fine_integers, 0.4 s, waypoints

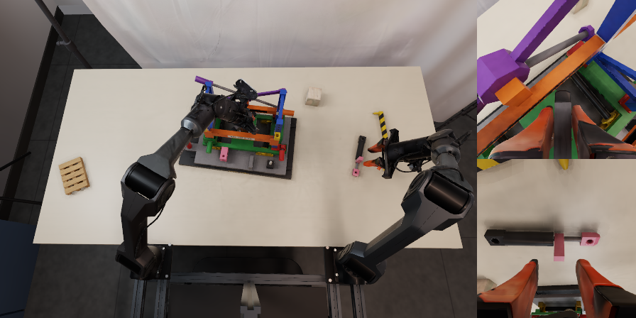R 331 -410 71, 14 48 -87, -96 29 0, 41. L 438 -3 147, 30 -44 -85, -75 -66 7, 16. Camera 2 -3 980, 33 3 -94, 2 -100 -3
33055,-41026,7110,-16001,21656,4290,4112,43849,-348,14710,25346,-11219,6738,1579

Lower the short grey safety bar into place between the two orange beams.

33070,-41031,7105,-15989,21668,4287,4072,43975,-434,15048,26218,-9651,7326,0
